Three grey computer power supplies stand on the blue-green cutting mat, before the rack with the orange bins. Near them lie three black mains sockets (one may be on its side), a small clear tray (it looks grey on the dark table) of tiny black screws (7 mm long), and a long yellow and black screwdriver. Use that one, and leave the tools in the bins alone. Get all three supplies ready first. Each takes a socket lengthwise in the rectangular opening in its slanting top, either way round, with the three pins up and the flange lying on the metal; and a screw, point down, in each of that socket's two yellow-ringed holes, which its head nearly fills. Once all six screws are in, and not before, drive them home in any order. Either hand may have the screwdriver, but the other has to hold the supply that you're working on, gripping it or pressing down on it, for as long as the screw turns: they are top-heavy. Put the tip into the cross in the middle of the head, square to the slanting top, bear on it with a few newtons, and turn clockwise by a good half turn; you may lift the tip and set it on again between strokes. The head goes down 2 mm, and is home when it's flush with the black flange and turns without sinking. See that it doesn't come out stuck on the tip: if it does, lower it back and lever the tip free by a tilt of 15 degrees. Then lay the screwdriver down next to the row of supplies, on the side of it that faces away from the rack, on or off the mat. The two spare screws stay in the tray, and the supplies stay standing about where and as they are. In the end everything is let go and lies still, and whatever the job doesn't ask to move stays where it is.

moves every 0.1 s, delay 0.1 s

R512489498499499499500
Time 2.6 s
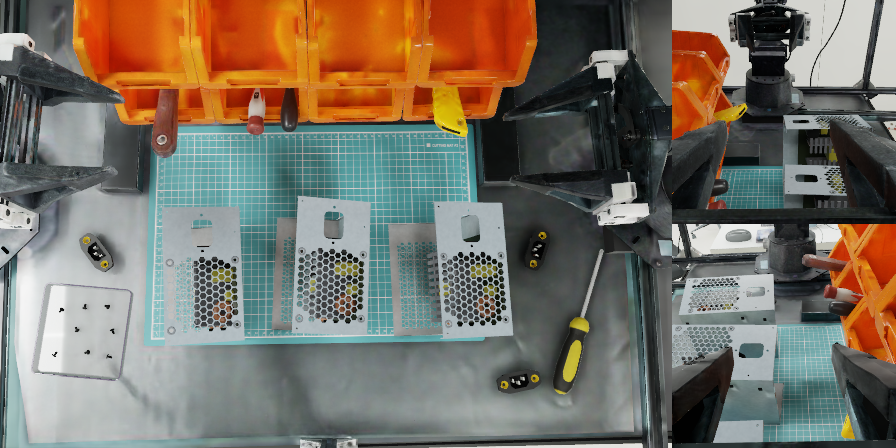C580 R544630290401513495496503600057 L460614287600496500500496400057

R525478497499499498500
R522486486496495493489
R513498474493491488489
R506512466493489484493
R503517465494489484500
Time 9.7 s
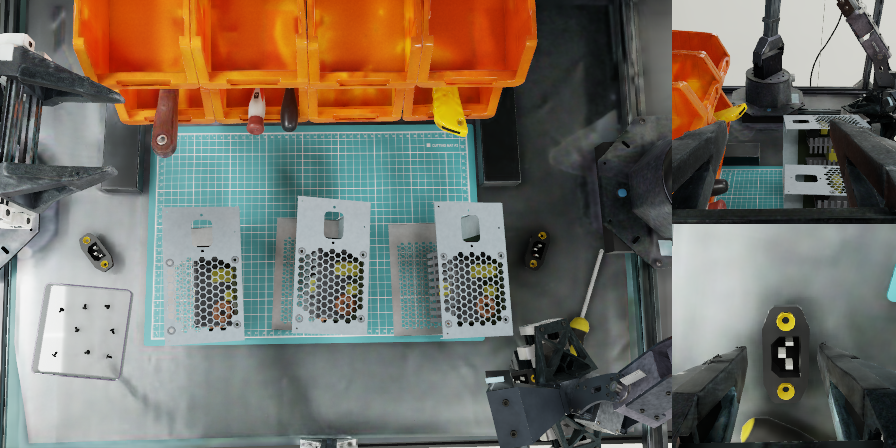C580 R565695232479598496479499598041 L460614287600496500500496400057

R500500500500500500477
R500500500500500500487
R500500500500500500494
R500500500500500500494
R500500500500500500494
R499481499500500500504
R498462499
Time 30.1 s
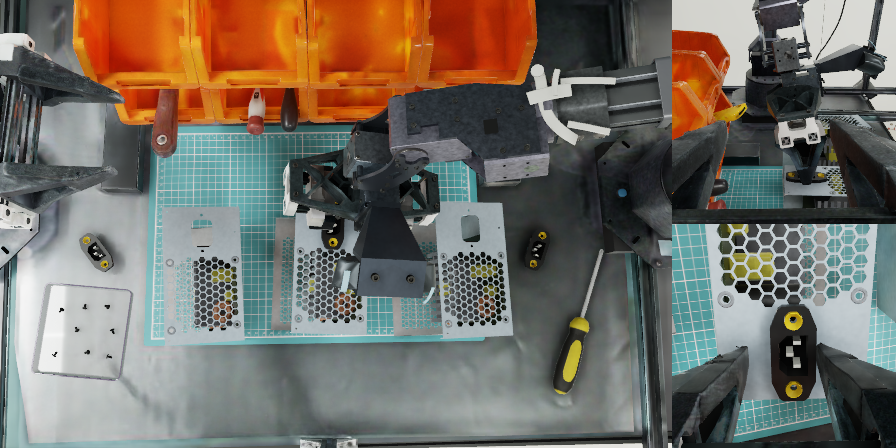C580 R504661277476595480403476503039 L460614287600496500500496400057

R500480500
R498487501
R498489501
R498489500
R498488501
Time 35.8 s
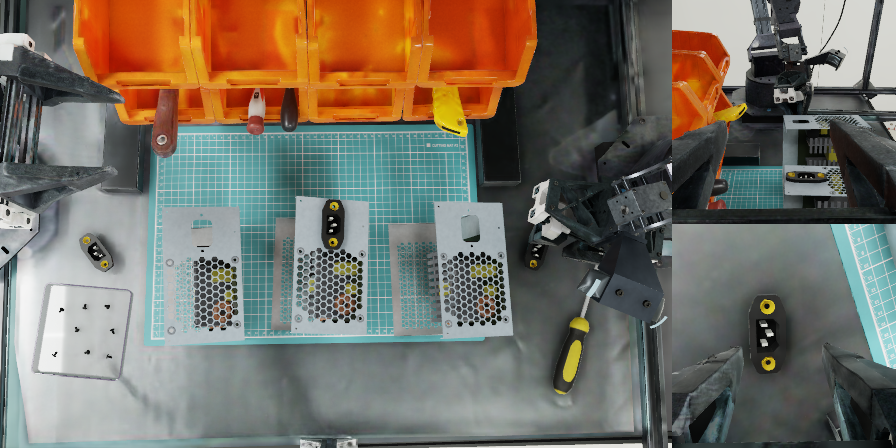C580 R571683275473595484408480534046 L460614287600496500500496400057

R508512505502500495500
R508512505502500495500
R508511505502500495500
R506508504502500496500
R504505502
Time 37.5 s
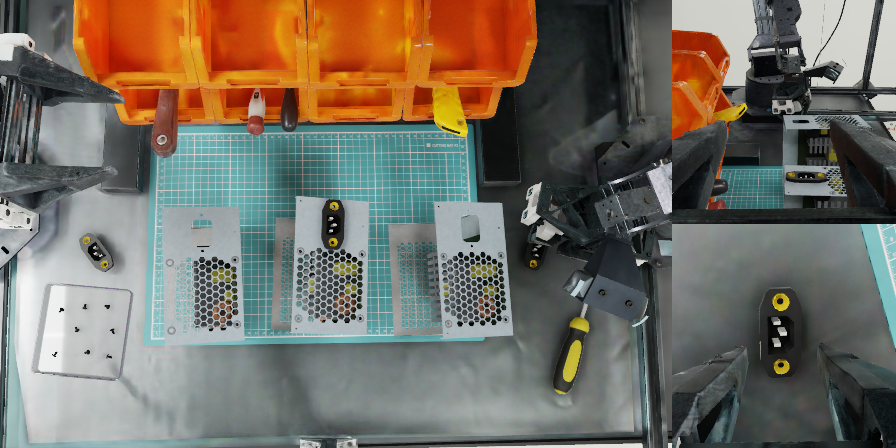C580 R572690276478597487407484534041 L460614287600496500500496400057

R498508497
R498508498
R499508498
R500508498
R500505498
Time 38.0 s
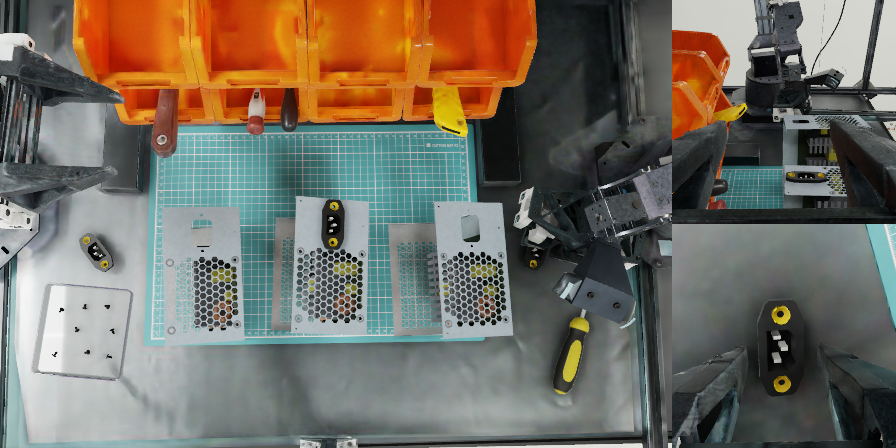C580 R571694275478597487408484535041 L460614287600496500500496400057

R500503498
R501501498
hold
hold
hold
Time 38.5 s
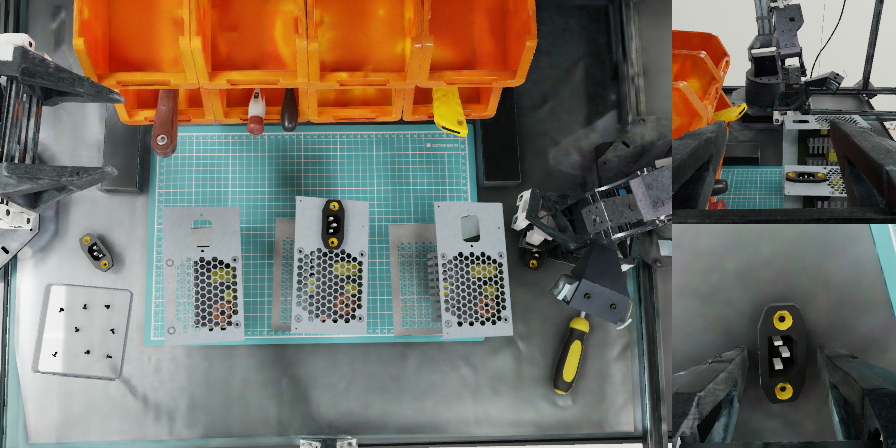C580 R571695275478597487408484535041 L460614287600496500500496400057

hold
hold
hold
hold
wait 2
R500500500500500500477
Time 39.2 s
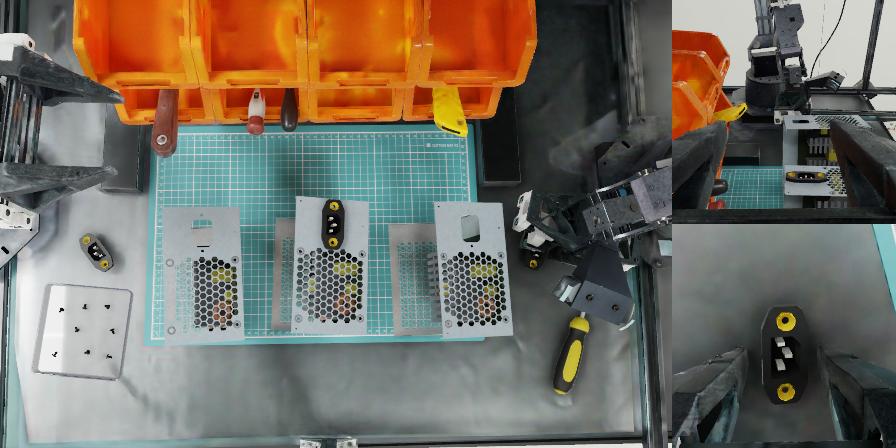C580 R571695275478597486407484534041 L460614287600496500500496400057

R500500500500500500477
R500500500500500500487
R500500500500500500494
R500500500500500500494
R500500500500500500494
R498481499500500500504
R497463498
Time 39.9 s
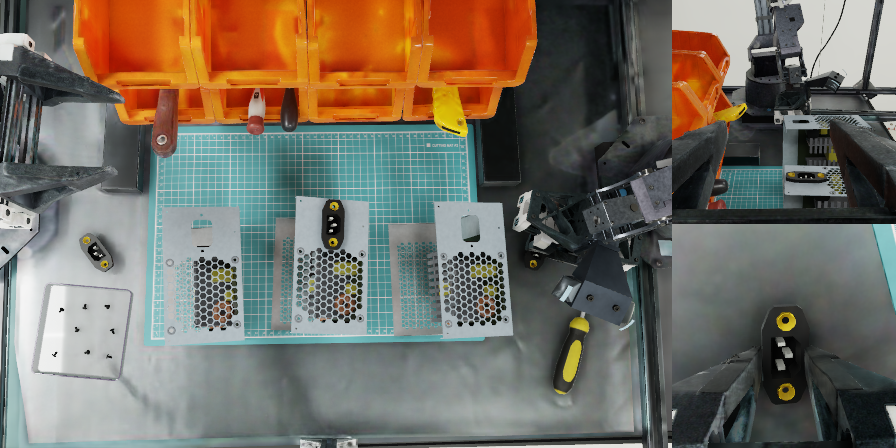C580 R572694275478597486407484534024 L460614287600496500500496400057

R496452493
R496450490
R490450490501497502500
R482449492501495502500
R471448500502490502500
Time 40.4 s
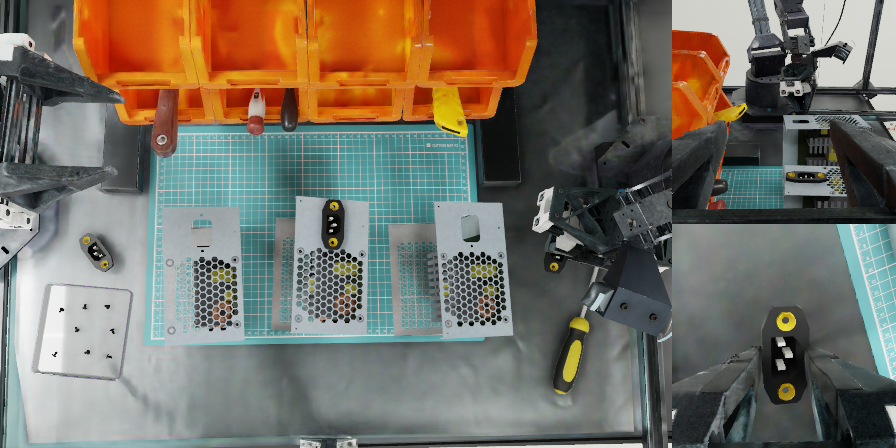C580 R571677272479597486406484531024 L460614287600496500500496400057

R464448507502486503500
R457449513501486503500
R455451513500486503500
R457461510499488503500
R462470507498491504500
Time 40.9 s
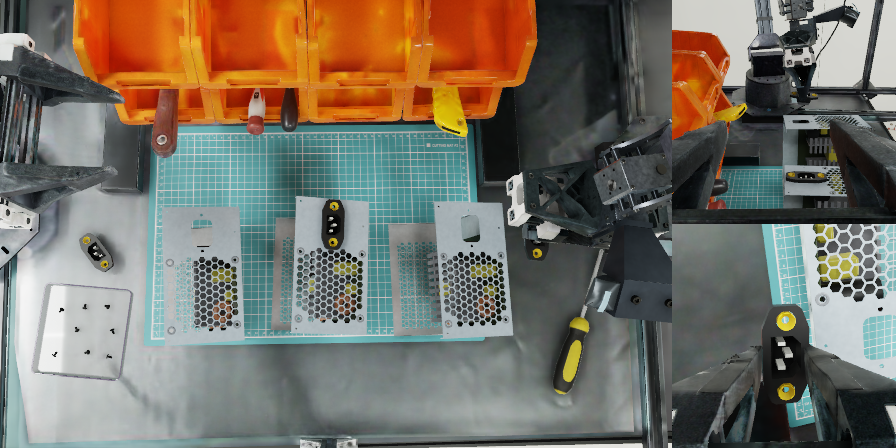C580 R554655275479596483402480504024 L460614287600496500500496400057

R467478505498493503500
R472482504498495503500
R481487503499497502500
R487495502
R490502502
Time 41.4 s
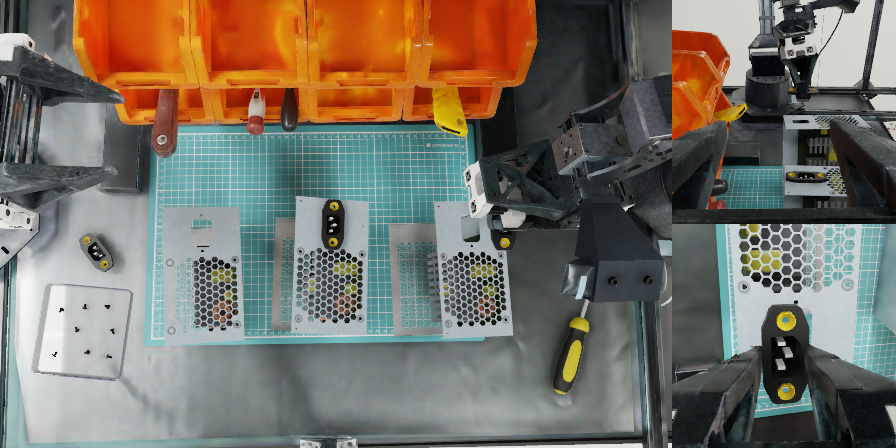C580 R546650276479596480403477495024 L460614287600496500500496400057

R491505502499500502500
R493506502
R496507503
R496507502
R496508503499501500500
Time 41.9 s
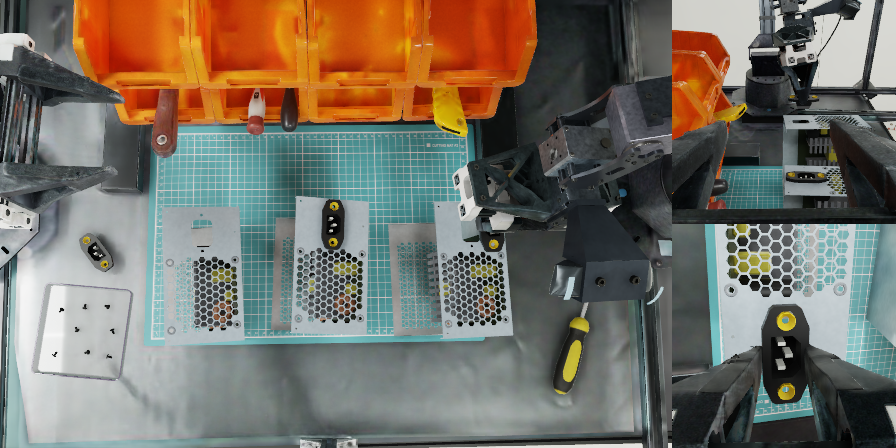C580 R543653276477595480403476494024 L460614287600496500500496400057

R496507503
R497504503
R498501502
R498500502
R498500502
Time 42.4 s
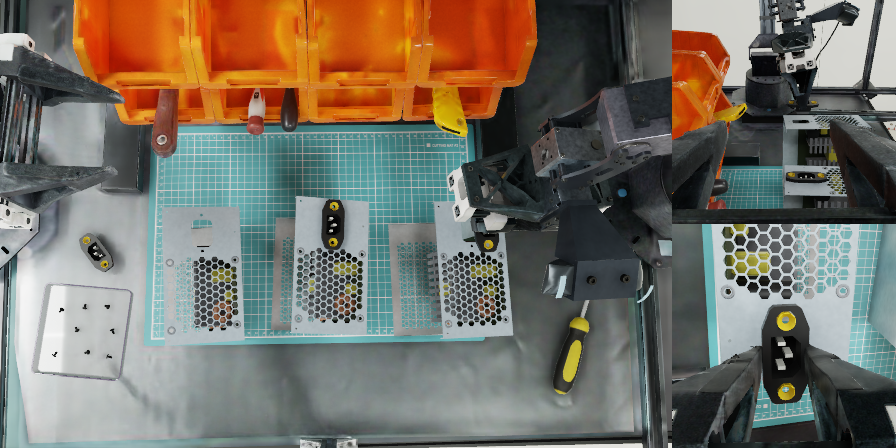C580 R543655276477595479403476494024 L460614287600496500500496400057

R498500502
R499499502
R498499502
R499499501
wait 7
R499503500
R499506500
R499509500
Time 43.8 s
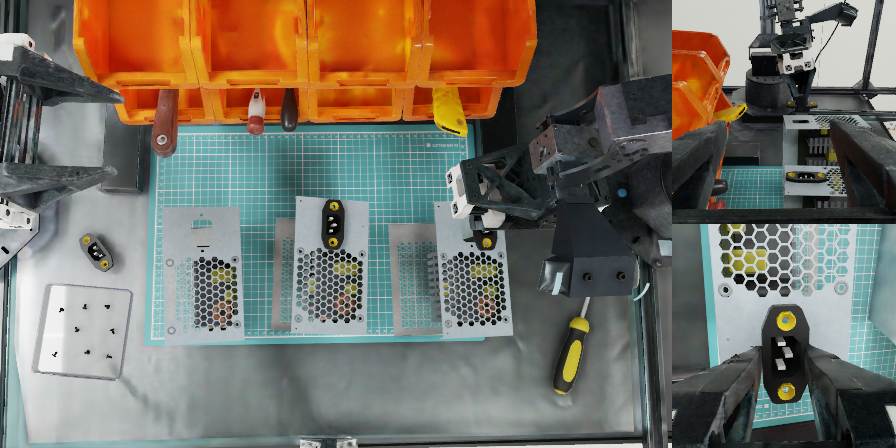C580 R542655277476595479403475495024 L460614287600496500500496400057

R501512500500499500500
R502512501
R501511501
R501511501
R501510501
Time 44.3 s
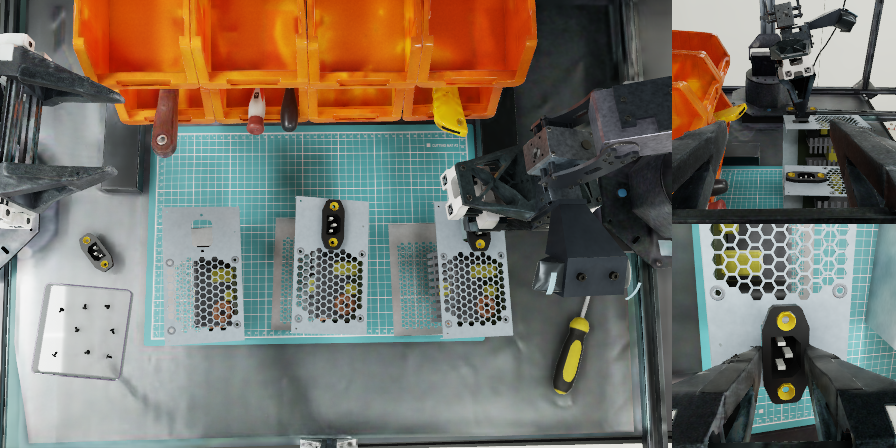C580 R541658277475595479404474495024 L460614287600496500500496400057

R501510500
R502509500
R502510500
R501510500
R502508500
